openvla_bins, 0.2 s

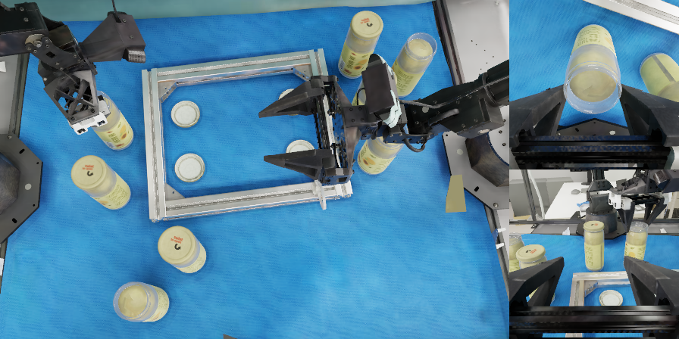R 25 -49 619, -100 9 -1, -9 -94 32, 62. L -267 -103 725, 0 33 95, 43 85 -30, 49. Camera 784, -1 -32 -95

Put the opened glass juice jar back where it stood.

128 128 128 128 128 128 255 129 127 127 129 128 128 136
